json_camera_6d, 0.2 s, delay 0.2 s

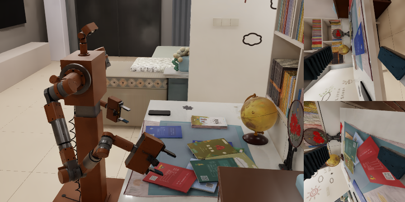R 61 268 1354, 82 45 36, -53 83 18, 88. L -162 96 2086, 80 36 -48, -14 89 44, 83. Base. Head 0 52. Camera 877, 0 -94 -34
{"right": {"position": [0.061, 0.268, 1.354], "rotation": [0.221, 0.338, -0.915, -0.532, 0.828, 0.178], "gripper": 0.088}, "left": {"position": [-0.162, 0.096, 2.086], "rotation": [-0.579, 0.285, -0.764, -0.137, 0.889, 0.436], "gripper": 0.083}, "base": [0.000, 0.000, 0.000], "head": [0.000, 0.908]}

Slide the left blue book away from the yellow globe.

{"right": {"position": [0.062, 0.268, 1.354], "rotation": [0.222, 0.339, -0.914, -0.532, 0.828, 0.178], "gripper": 0.088}, "left": {"position": [-0.150, 0.096, 2.080], "rotation": [-0.578, 0.286, -0.764, -0.161, 0.878, 0.451], "gripper": 0.088}, "base": [0.000, 0.000, 0.000], "head": [0.000, 0.905]}
